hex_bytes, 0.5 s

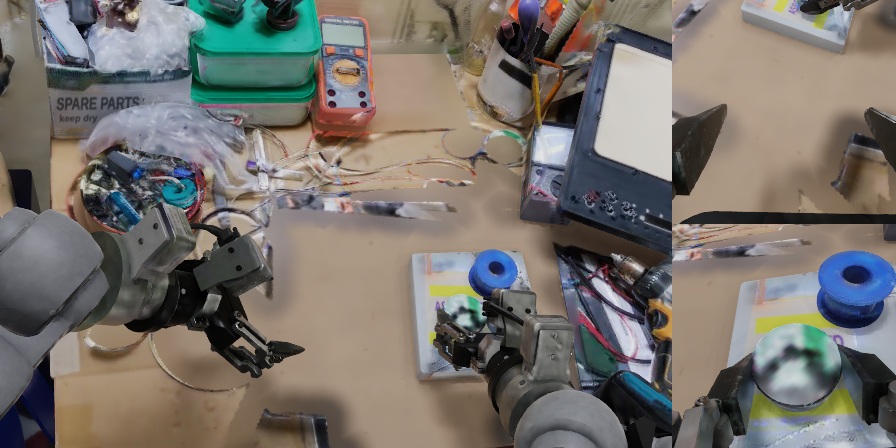R 284 835 492, -8 61 78, 99 0 10, 55. L 61 753 427, 70 64 31, 40 0 -92, 88. Camera 876, 12 80 58, 99 -15 0

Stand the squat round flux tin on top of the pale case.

7FB7FE7FE7FC80781F000800800800800800800000
